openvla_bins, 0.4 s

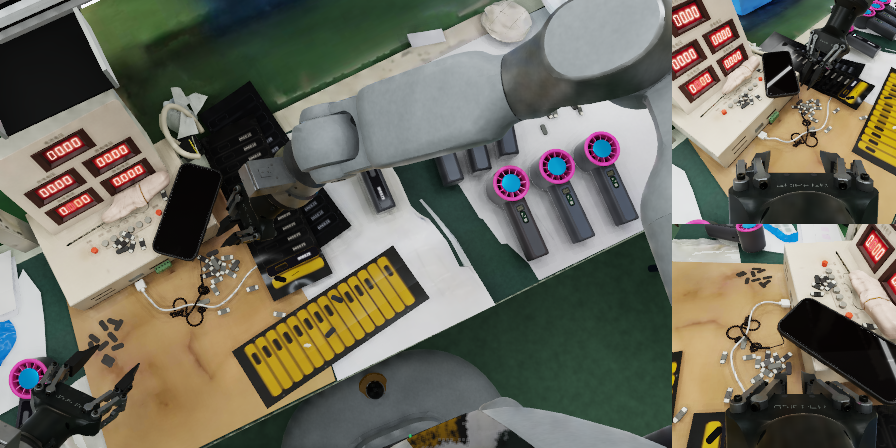R -180 24 989, -59 42 69, -39 -90 21, 17. L -299 182 846, 27 -42 87, 92 39 -10, 61. Camera 1010, 0 -24 -97

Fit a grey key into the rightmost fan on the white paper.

127 129 128 128 128 128 40 128 128 128 128 128 128 154
